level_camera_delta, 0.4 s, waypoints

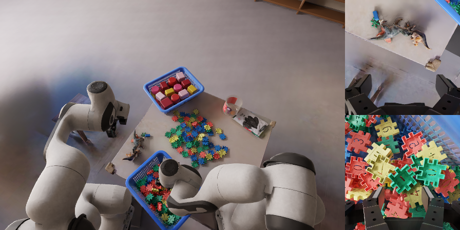R -2 1109 228, -1 100 0, 100 0 -4, 51. L -263 908 464, -2 100 2, -8 2 -100, 85. Camera 1217, 1 86 51, 100 -1 0

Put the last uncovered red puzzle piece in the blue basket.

R508475518500496500501
